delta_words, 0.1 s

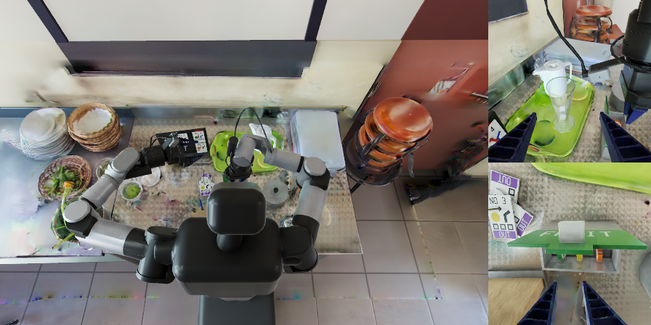R -18 1173 515, -16 99 1, 97 16 20, 30. L -178 1015 602, 89 25 39, 40 0 -92, 72. Camera 1309, 1 88 47, 100 -2 0

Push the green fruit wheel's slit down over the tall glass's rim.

R right 2 down 4 near 7 tipaway 1 tipright 4 close 10 L right 0 tipaway 0 open 1
